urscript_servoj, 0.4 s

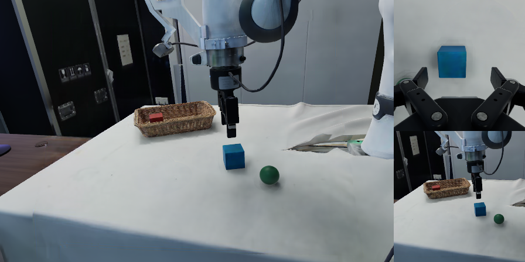R joints 6 0 2 -157 0 156 -14, 394 50 95, 0 0 -100, 34 -94 0, 87. Camera 273 653 350, 30 -88 -38, -95 -29 -9
servoj([0.0961, -0.0063, 0.0333, -2.7348, 0.0027, 2.7247, -0.2429])
rq_move(1)

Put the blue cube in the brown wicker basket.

servoj([0.1129, 0.0808, 0.0432, -2.7649, -0.0069, 2.8433, -0.2078])
rq_move(0)
